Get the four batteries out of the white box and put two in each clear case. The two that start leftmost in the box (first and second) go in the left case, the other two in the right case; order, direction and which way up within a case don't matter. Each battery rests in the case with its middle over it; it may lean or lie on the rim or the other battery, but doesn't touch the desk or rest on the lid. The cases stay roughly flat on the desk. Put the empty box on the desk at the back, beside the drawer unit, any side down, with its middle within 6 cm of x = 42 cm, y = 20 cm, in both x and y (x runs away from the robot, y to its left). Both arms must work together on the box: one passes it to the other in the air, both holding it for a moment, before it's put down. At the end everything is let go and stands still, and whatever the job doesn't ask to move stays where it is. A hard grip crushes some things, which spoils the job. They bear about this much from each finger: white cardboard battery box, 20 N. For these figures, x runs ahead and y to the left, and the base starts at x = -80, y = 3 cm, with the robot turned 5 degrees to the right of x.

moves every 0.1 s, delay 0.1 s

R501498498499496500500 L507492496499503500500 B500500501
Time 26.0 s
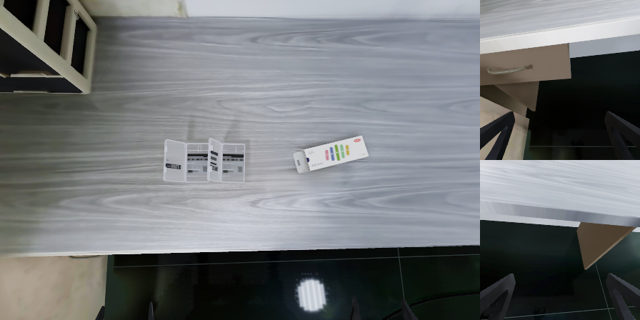C580 R584659198512549586598482497099e589641079 L441664193489554584599516502099e438641075

R501493497499492499500 L514485491498506500500
R507490495498490497500 L519472488500508499500
R510486493498489497500 L521470484499510500500
R508484494499489497500 L519470482498510501500
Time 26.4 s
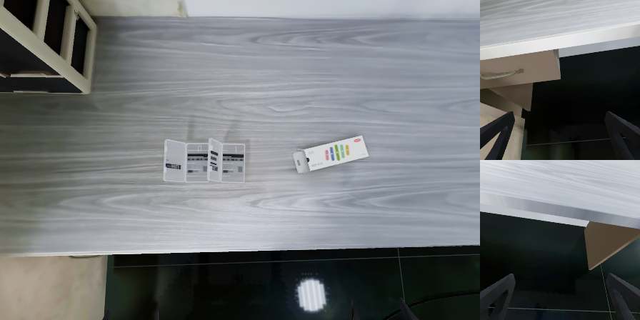C580 R583659196501552585598483509099e593639078 L447659191497557582599514494100e438641075

R506487496501493497500 L511478489500506501500
R506488496500493498500 L512478489501507500500
R503489494498489498500 L517479484497509500500
R509485494499488496500 L520471482498510501500
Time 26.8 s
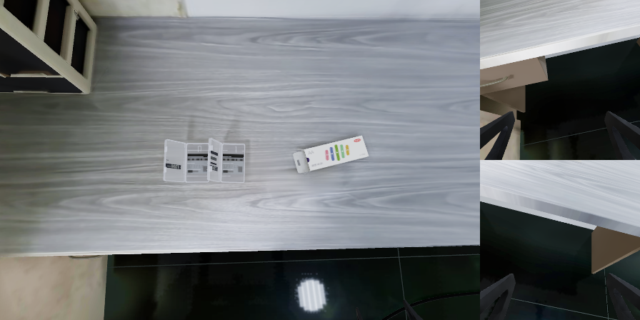C580 R584656194490554583596483522099e601636077 L454651186506560580598512483100e436640073

R508488497500493497500 L513477490501507500500
R505488497500493498500 L514478490500507500500
R501487495499489499500 L518477487497509500500
R508485495499488496500 L521469488500511501500
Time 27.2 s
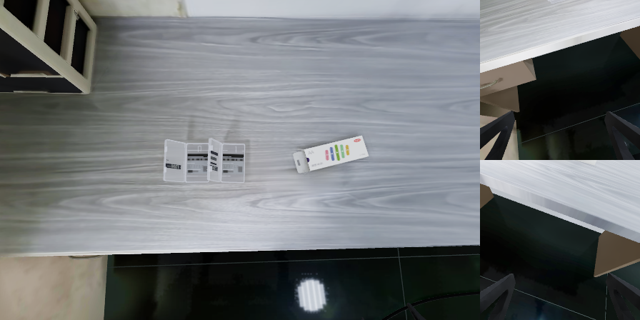C580 R585654192480557580592483535099e609632077 L461644181516563576595510472100e433640074

R510483494498486495500 L525469495500514500500
R506481494497483497500 L528470501498516500500
R507486499499489497500 L517479505500510501500
R511488499499490496500 L518482506500511500500
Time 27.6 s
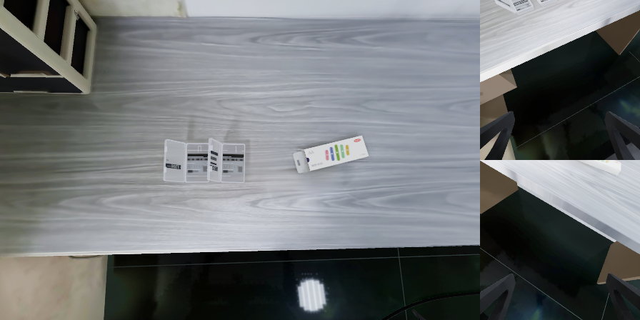C580 R586648188465560572582482554099e619625079 L471634179530566569589507454100e431638080

R506492493496485497500 L525485503496516500500
R511491496495484496500 L527481509496517501500
R515491502497487496500 L521482510497514501500e484482540
R510497503497490497500 L516491506497510501500e482482529
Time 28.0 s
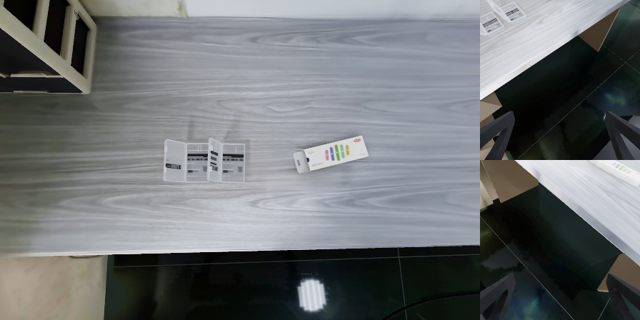C580 R587644186453564561568482571099e627617083 L483627180546567558577502436100e429635091

R508501502496488498500 L510497503496508503500
R507500503496486498500 L510496503496507501500
R512498507497492497500 L508495504499505500500e486486517
R512499506496491497500 L503498502e482486511
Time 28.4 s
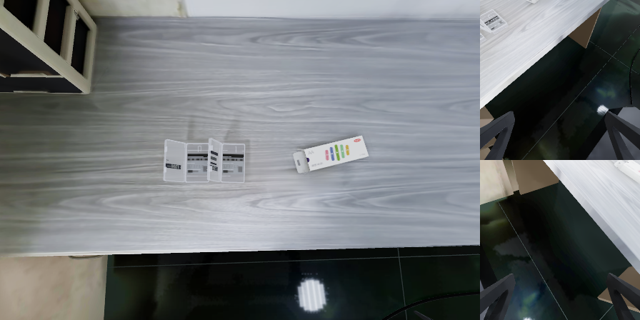C580 R587643186444567548553484583099e631610091 L488623182552569550570499428100e426630100

R508501502495485497500 L495504499499501504500
R512500506495484497500 L496502500
R515498508496485496500
R514500507495485497500 Le485489505
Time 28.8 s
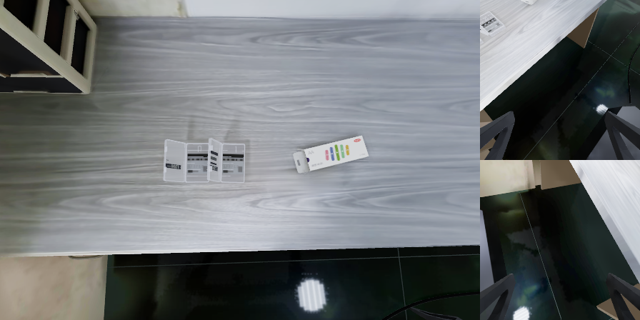C580 R588643186436571530531487594099e632603102 L489624182552570549569500427100e422627102

R509499506494484498500e500467537 Le482487505
R501497508495484500500e502455540 L496501499
R506498503495482495500
R515498501494483494500 L502499499
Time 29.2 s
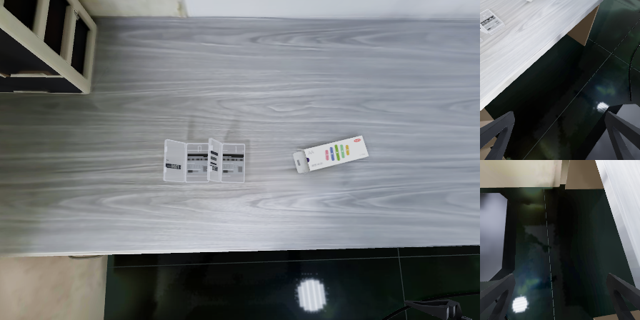C580 R588643188431572509505493600099e630590117 L488624182551571548568501427100e418624104

R516500501494483493500 Le488490504
R514503500495487493500 L502499499e487489505
R511504499496491495500 L498501499
R503505499498495498500
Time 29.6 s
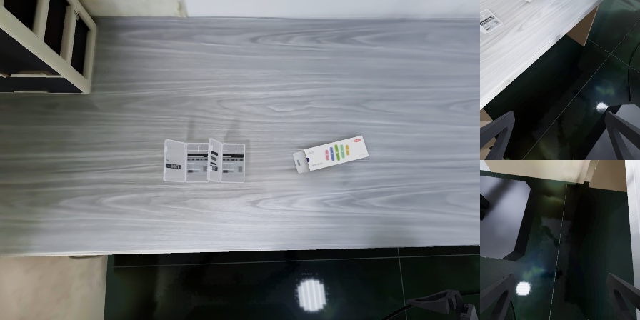C580 R592642188435575490483498599099e628573130 L488624182551571548568500427100e416622104

R502503501499498497500
R501499503e498493503
R502498503
R501497502
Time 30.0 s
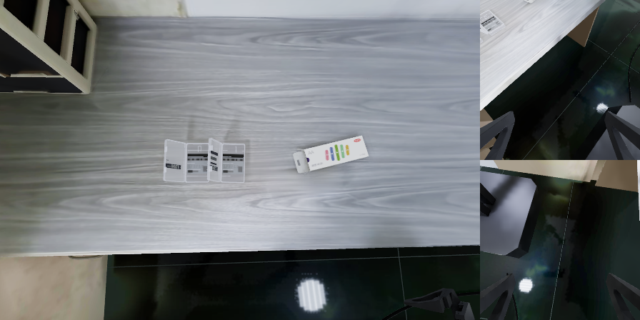C580 R592643187436576487480500598099e626571132 L488624182551571549569500427100e416622105

R502499502
R500499502
hold
hold
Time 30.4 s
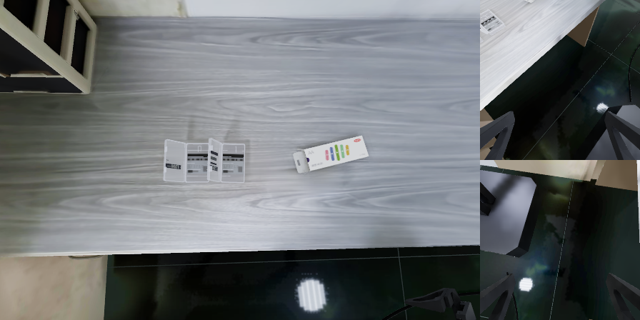C580 R593643188437576487480500598099e626570133 L488624182551571548568500427100e415621105

hold
hold
hold
hold
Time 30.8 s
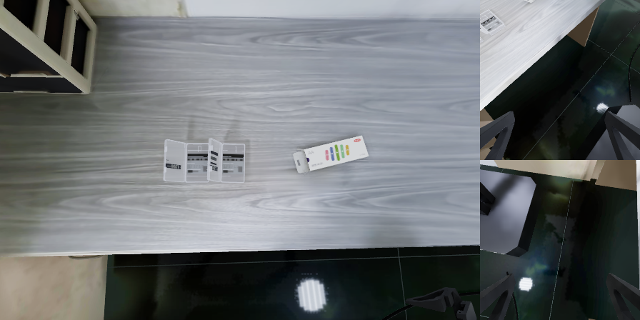C580 R593643188437576487480500598099e626570133 L488624182551571548568500427100e415621105

hold
B505501500
B510502500
B514504500
B518505500
B520506500
B520506500
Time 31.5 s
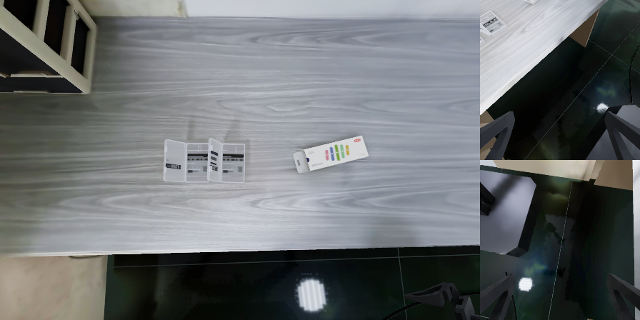C580 R592643191437576487480500598099e625570136 L488624185551571548568500427100e415621108

B520506500
B520506500
B520506500
B520506500
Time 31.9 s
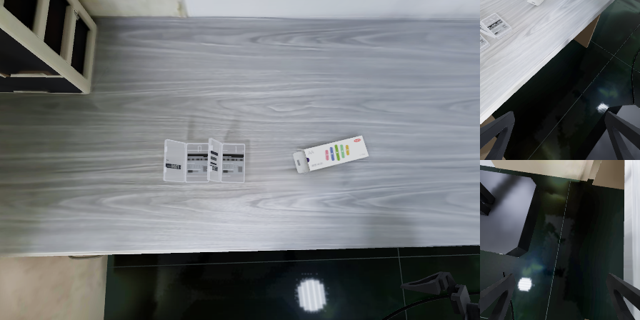C580 R591643196437576487480500598099e624570141 L486624190551571548568500427100e413621113

B520506500
B519506500
B519506500
B519506500
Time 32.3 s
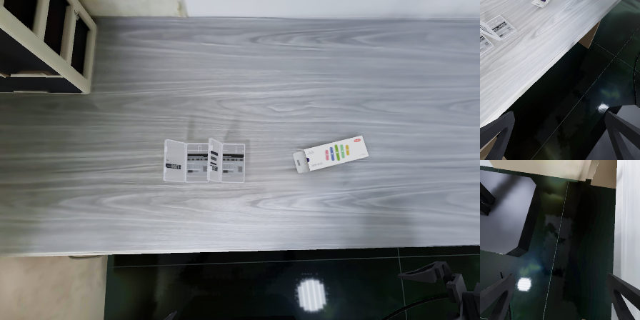C580 R590643201437576487480500598099e623570145 L485624195551571548568500427100e412621117

B520506500
B520506500
B520506500
B520506500
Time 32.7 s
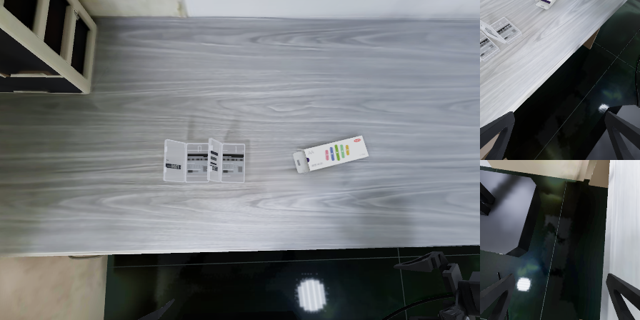C580 R589643206437576487480500598099e622570150 L484624199551571548568500427100e411621122

B520506500
B520506500
B520507500
B520507500
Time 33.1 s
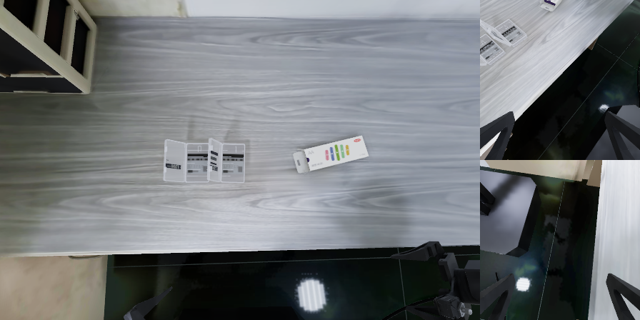C580 R587643210437576487480500598099e620570155 L483624204551571548568500427100e410621127

B519507500
B519506500
B519506500
B520506500
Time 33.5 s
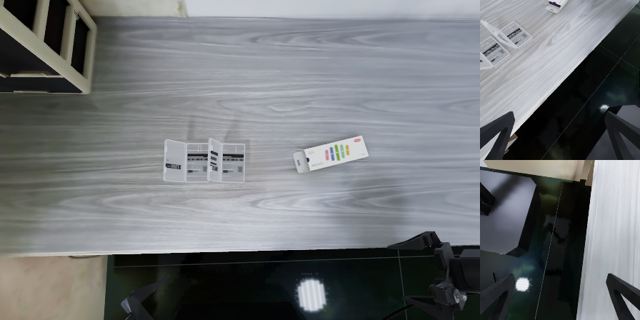C580 R586643215437576487480500598099e619570160 L481624209551571548568500427100e408621132

B520506500
B520506500
B520506500
B520506500
